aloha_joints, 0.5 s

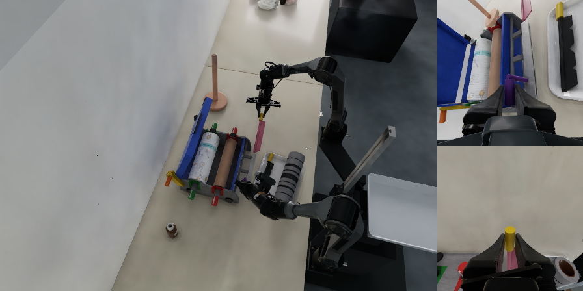R joints -13 109 -72 19 63 67, 339 -309 78, -4 28 -96, -100 -1 4, 15. L joints -16 94 -39 76 -29 3, 345 104 125, 51 -61 -61, -77 0 -64, 16. Camera 316 639 1234, 13 -52 -84, -97 -25 0
[-0.273, 1.641, -0.684, 1.333, -0.509, 0.061, 0.16, -0.227, 1.909, -1.251, 0.335, 1.096, 1.166, 0.16]

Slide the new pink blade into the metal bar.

[-0.273, 1.641, -0.684, 1.333, -0.509, 0.061, 0.09, -0.191, 1.885, -1.224, 0.346, 1.075, 1.200, 0.00]
